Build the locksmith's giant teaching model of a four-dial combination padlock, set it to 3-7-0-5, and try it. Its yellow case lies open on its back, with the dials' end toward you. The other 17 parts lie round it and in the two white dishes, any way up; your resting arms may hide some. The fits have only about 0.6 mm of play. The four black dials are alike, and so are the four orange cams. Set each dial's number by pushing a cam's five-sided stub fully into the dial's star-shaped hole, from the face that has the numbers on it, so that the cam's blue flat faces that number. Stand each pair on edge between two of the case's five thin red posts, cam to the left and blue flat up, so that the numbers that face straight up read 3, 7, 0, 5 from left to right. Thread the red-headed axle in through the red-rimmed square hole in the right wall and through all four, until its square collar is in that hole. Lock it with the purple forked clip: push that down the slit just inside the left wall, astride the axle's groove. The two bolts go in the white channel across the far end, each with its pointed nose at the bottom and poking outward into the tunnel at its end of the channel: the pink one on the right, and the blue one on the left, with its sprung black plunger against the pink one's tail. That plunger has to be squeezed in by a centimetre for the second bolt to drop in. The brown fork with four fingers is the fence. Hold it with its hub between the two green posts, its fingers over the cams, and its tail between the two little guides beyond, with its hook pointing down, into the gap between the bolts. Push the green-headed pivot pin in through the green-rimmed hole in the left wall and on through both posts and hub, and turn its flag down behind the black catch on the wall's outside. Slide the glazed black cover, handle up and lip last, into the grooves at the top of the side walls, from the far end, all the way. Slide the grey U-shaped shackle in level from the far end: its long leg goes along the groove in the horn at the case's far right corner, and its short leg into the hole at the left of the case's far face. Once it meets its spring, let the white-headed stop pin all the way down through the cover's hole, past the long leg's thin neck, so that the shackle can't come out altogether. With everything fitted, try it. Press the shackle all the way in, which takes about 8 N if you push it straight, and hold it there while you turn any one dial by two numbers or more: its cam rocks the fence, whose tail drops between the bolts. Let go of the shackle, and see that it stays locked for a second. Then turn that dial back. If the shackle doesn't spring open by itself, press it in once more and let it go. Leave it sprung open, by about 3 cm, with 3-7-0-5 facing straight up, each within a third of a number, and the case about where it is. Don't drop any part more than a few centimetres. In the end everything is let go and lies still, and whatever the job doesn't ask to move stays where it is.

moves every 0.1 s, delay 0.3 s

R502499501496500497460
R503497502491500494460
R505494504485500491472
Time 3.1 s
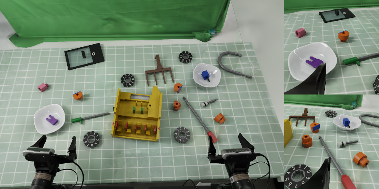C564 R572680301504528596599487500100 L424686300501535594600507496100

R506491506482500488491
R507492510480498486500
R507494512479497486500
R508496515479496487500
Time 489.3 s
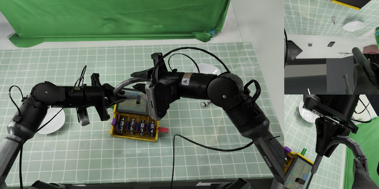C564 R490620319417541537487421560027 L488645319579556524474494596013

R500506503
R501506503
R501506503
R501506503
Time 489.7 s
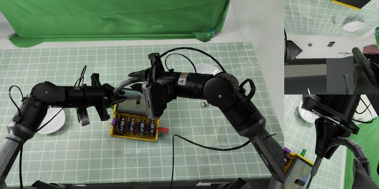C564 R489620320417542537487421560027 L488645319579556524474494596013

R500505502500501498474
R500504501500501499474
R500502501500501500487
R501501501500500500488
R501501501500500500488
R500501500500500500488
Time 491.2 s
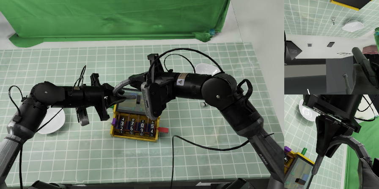C564 R489623320418543537486422561013 L487645319579557525474494596026

R500496500
R500496500 L495496499
R500496500 L491494498
R500497500 L483489496502498500500
R500497500 L478486494502497500500
L476485494503496500500
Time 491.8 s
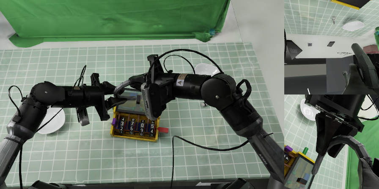C564 R489623320418543537486422561013 L487644319579556525474494596026

L476486493502497500500
L484492496
L491497498
L496500501
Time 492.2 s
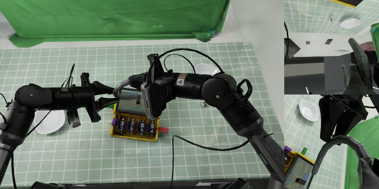C564 R489622320418543537486421560013 L480638317579555529471491595026

L498500502
L498500502
L498500502
L498500501
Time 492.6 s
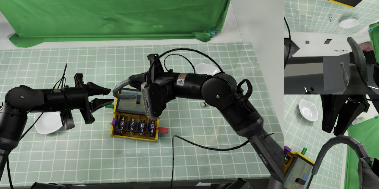C564 R489622320418543537486421560013 L478637316578555529471491595026

hold
hold
hold
hold
R498487506501501503490 L496504503504500504500
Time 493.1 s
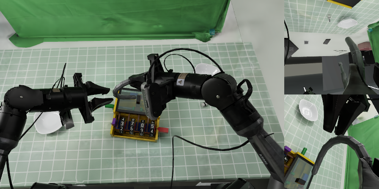C564 R489622320418543537486421560013 L478637316578555530470491595026

R495473513503502506490 L491508505508501507500
R495476512502502505490 L492508504507501507500
R494473513502502507490 L489511505508501509500
R492470514502502508490 L487514506509501510500
R491464518503502510490 L484517507510501512500
R493473513502501508490 L487514505508501509500
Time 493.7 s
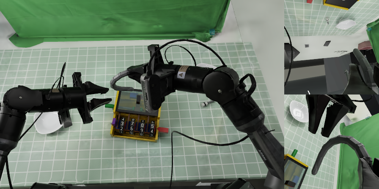C564 R488614324416537540491418557013 L476638317576557531474483595026

R493473514501502508490 L487513505508501510500
R492469517501502510490 L486514505508502510500
R491464521501502512490 L484515506510502512500
R493473516501502509490 L486513505507501510500
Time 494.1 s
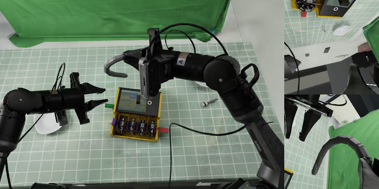C564 R486605329415529543498416554013 L473641318572560535478472594026

R493473517501502510490 L486513505508502510500
R493470520501502511490 L485514504508502511500
R493464524501502514490 L483515505510503513500
R495472518500501511490 L486513504507502510500
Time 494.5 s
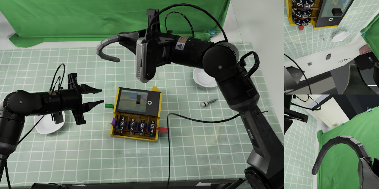C564 R483595335413520546508415552013 L469644319567564538484462591026

R494480523499501511490 L483514504509503513500
R491484530499501512490 L480516505511504516500
R492490524498501509490 L483514504509503513500
R492506524496501506490 L483513504508504513500
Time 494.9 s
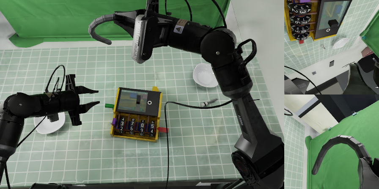C564 R481584344413508548520415549013 L465648319561567541493452588026

R491517525494501504490 L483513504508504513500
R490521526494501503490 L482513504509505514500
R489526528493501502490 L481513504509505515500
R490528527493501502490 L481513503508505515500
